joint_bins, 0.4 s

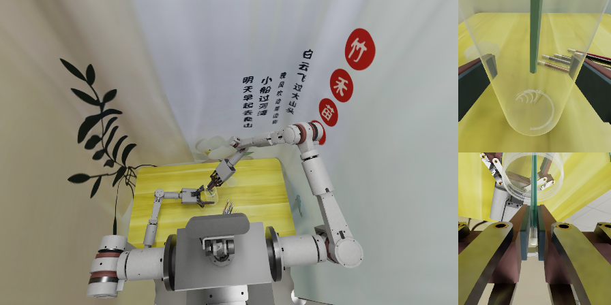R joints 18 101 114 75 -147 -44 -122, 384 60 225, -28 61 -74, -91 -41 1, 7. L joints -84 -93 101 -104 -64 83 78, 386 53 69, 2 -94 -34, -100 -2 -1, 70. Camera -81 -24 1352, 51 -3 -86, -8 -100 -1

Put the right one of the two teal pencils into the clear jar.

122 128 127 126 128 131 125 8 128 128 128 128 128 128 128 97
